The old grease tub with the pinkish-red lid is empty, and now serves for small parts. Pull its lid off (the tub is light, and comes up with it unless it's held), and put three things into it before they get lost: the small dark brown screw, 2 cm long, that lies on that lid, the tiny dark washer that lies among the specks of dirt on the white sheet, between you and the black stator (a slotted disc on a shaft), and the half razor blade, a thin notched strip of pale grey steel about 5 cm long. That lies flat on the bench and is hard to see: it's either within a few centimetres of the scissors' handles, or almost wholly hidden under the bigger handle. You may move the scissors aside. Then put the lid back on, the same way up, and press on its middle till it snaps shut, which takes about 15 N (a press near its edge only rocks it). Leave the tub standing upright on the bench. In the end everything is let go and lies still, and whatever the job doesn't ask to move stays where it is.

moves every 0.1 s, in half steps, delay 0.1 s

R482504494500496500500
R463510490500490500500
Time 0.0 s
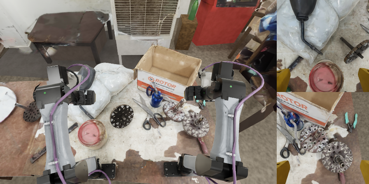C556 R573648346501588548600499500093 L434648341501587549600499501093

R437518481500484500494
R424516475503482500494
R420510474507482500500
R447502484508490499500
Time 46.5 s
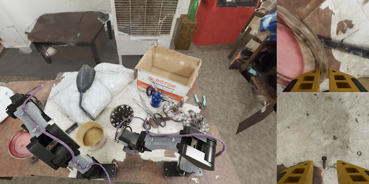C556 R485723305465593514537500593028 L377685313474596488551525583008

R510524497497500490500
R510522497499500492500
R510520497498500493500
R508518499498500493500
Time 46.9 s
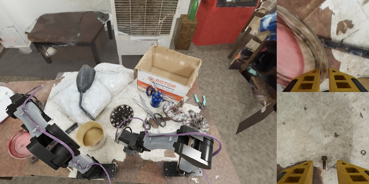C556 R486725304468594513537500593028 L377685313473596488551525583008

R506514499
R504512498
R501506498
R501504498
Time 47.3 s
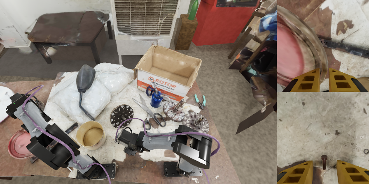C556 R487727304469594512537500593028 L377685313473596488551525583008

R501504498
R501504498
R501506498
R502504501
R502504501500500497473
R501504498500500497473
R501504498500500497490
R501504498
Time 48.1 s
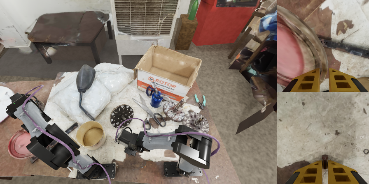C556 R487727304469594512537500593004 L377685313473596488551525583008

R502504501
R502504501
R502504501
R503504500
R501504498
R501504498
R502504501
R502504501
R502504501
R501504498
R503494500
R502484501
R499452502
R497420500502500501498
R488378503502498507498
R485346504505498511498
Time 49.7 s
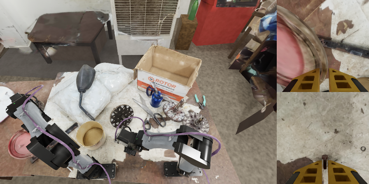C556 R487723304471595511537500593004 L377685313473596488551525583008

R476336505506498512498
R476342502504498508498
R462370505502496504498
R444390506502496504498
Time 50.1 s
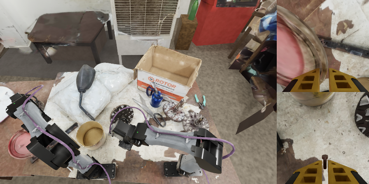C556 R480699307463592515536500593004 L377685313473596488551525583008

R433426508
R431458507498496499498
R438472507500496497498
R435470507502498501498
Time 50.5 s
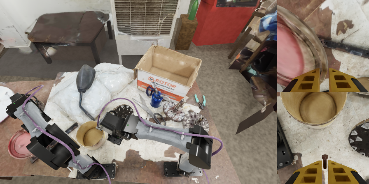C556 R466688310460591515535500594004 L377685313473596488551525583008

R426464510502498507498
R423464511502498507498
R422474512502498507498
R422482512502498507498
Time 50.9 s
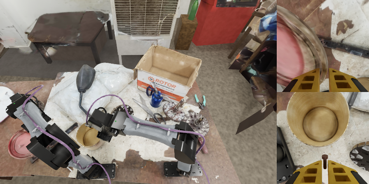C556 R454685313458589515533500594004 L377685313473596488551525583008

R435488507
R434496509501500506498
R431500509502500507498
R437500508502500507498
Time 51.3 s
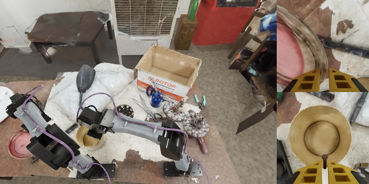C556 R443687316456588515532500595004 L377685313473596488551525583008

R444502506502500507498
R448496504502500507498
R449490505503500510498
R455488504503500510498
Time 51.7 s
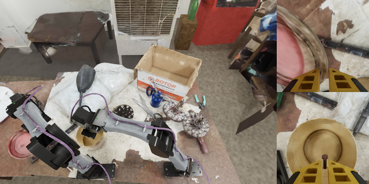C556 R435691318455588515532500595004 L377685313473596488551525583008

R462488502502500507498
R467486501502500507498
R471486499502500507498
R478488496
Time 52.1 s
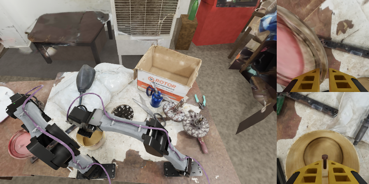C556 R430692319454587516532500595004 L377685313473596488551525583008

R475488497
R474488498501500506498
R478490496
R486490495
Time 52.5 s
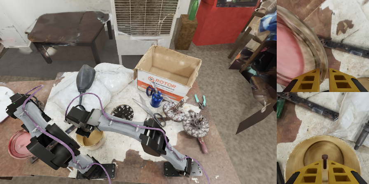C556 R427692320453587516532500595004 L377685313473596488551525583008

R489486495
R492484494
R492484494
R493486492
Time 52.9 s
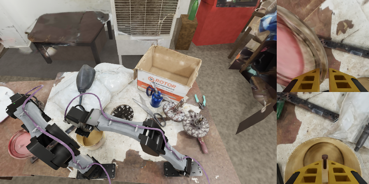C556 R427692320452586516532500595004 L377685313473596488551525583008

R495486494
R495488494
R498494496
hold
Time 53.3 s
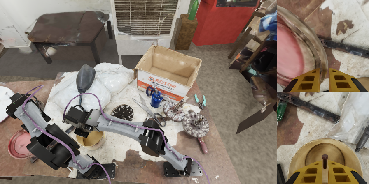C556 R426691319451586516531500595004 L377685313473596488551525583008

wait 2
R500510500
R502522501500500497498
R503554502497500490498
R503582502496500485498
R504580501496500485498
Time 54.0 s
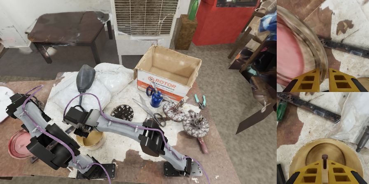C556 R426693319453587515532500595004 L377685313473596488551525583008

R506588502496500482498
R508578503496500485498
R508570503497500488498
R509564501497500488498
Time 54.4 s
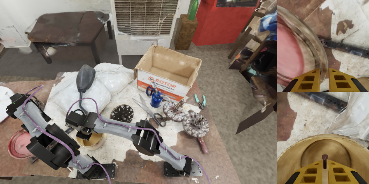C556 R426707319461591512532500595004 L377685313473596488551525583008

R509554501497500490498
R508548503499500492498
R508540503499500492498
R508536503498500493498
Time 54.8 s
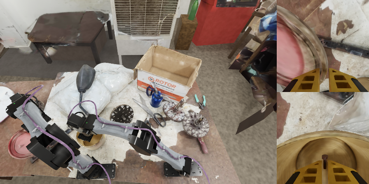C556 R427713318465593511532500595004 L377685313473596488551525583008

R508532503499500494498
R508528503
R508528503499500494498
R508528503
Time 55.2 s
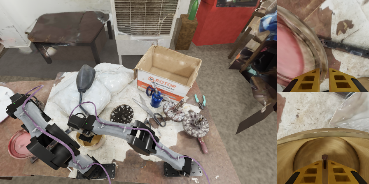C556 R427716318467594511532500595004 L377685313473596488551525583008

R508532503499500494498
R508530503
R508522503501500496518
R505518504500500497518
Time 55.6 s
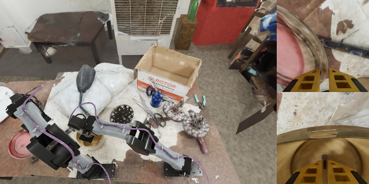C556 R428718318468594510532500595007 L377685313473596488551525583008

R505518504500500497514
R505518504
R505516504
R505514504
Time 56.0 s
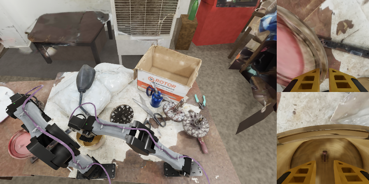C556 R428719318469594510532500595020 L377685313473596488551525583008

R505512504
R505512504
R505512504
R503510502
R499504502
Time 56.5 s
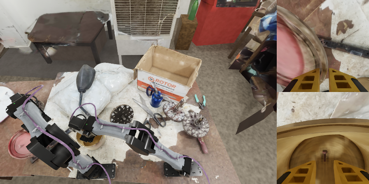C556 R429720318470595510532500595020 L377685313473596488551525583008

hold
hold
R499496502
R499496502
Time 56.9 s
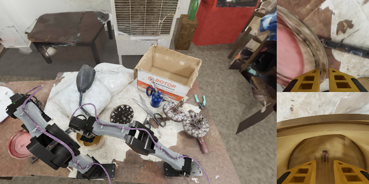C556 R429721318470595510532500595020 L377685313473596488551525583008

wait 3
R497482500500500503500
R497468500502500507500
R492430501505500514500
R488394503507500520500
R484352505510500527500
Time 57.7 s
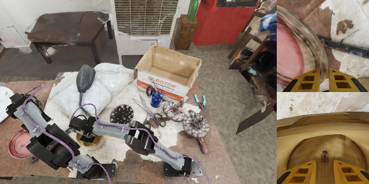C556 R429721318470595510532500595020 L377685313473596488551525583008

R485358507510500527500
R486342505510500530500
R493340502510500530500
R497332500511500533500
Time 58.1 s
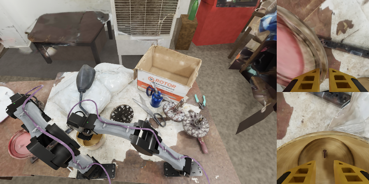C556 R427707319461591513532500595020 L377685313473596488551525583008

R499358502510500527500
R527370500511500525500
R554386497511500523500
R580410496510502517500
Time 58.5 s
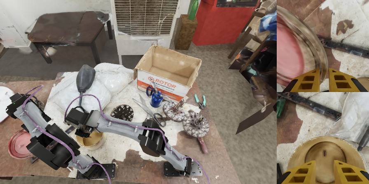C556 R428693318453587515531500595020 L377685313473596488551525583008

R580416506512502521500
R565424513512502521500
R565440515513502519500
R567448514513502519500
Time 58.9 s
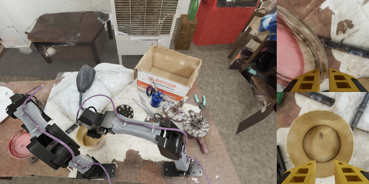C556 R444689317452586517532499595020 L377685313473596488551525583008

R565452510513502517500
R564454514511502518505
R560458519513502519505
R572472520513502519500
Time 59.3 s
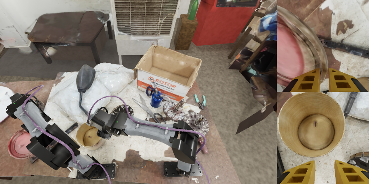C556 R457690317451585520533497594025 L377685313473596488551525583008

R573482519513502517506
R567484519513502519506
R564486522513500519500
R537476517511498518500
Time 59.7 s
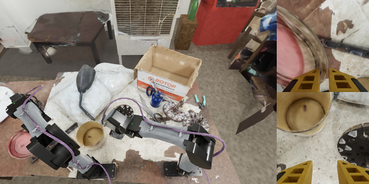C556 R471695319452584524536494593030 L377685313473596488551525583008

R532482514511498518506
R532494511510496517506
R547510510508498516500
R537522510502498507500
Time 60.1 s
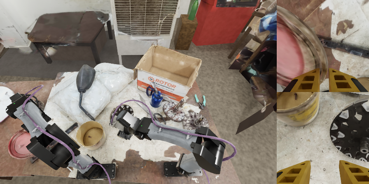C556 R481701321452584526537492593035 L377685313473596488551525583008

R520522507498496503500
R499512504496494502500
R497522500494496498500
R498530496492496497500
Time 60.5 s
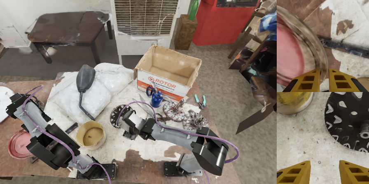C556 R484706322454585525537493593035 L377685313473596488551525583008

R498528496492498497500
R497522498494498498500
R496516499494498498500
R496508499
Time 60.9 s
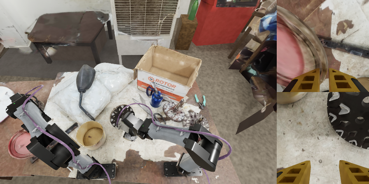C556 R485712321459589521536494593035 L377685313473596488551525583008

R494504501496498502500
R494502501
R494506501496498502500
R494508501496498502500
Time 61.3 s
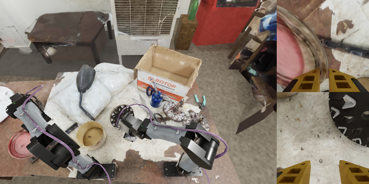C556 R486715321462590520535495593035 L377685313473596488551525583008

R496504499
R493496500
R492490501498500506500
R492490501
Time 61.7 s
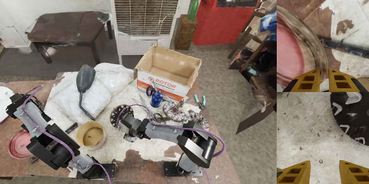C556 R486717321463591518535495594035 L377685313473596488551525583008

R492490501
R492490501
R493490502
R493490502
R493492502
R493492502
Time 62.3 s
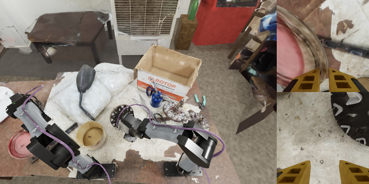C556 R486716321462591517535497594035 L377685313473596488551525583008

R495492504
R496492502
R496492502
R498492503
R498492503
R498494503
R498494503
R498494503
R498494503
R499494502
R499496502
R499496502
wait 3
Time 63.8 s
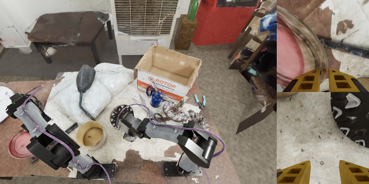C556 R485716321461590517535497594035 L377685313473596488551525583008

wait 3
R504508498500500497500
R505516496496500495500
R509532494494500491488
R511544491492500487488
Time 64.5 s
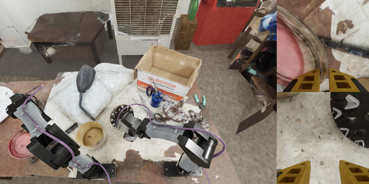C556 R485716321461590518535497594033 L377685313473596488551525583008

R514554491489500485492
R515558489490500483500
R515552489491500486500
R514544491492500487500
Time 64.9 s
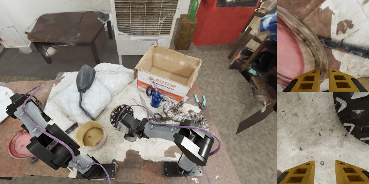C556 R486720320465592515535498594024 L377685313473596488551525583008

R514544491492500487500
R515546489491500486500
R514544491492500487500
R514540491492500487500
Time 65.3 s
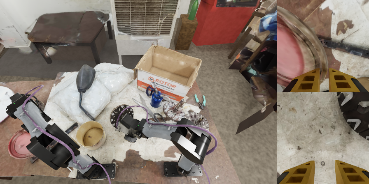C556 R487722320467594513535499594024 L377685313473596488551525583008

R513536492493500490500
R511532491494500491500
R511530491494500491500
R511528491494500491500
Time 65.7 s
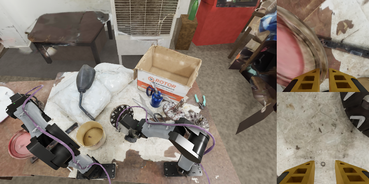C556 R487724320468594513535499594024 L377685313473596488551525583008

R511530491494500491500
R511530491494500491500
R511530491494500491500
R510524493496500492500
R506514495
R505506496
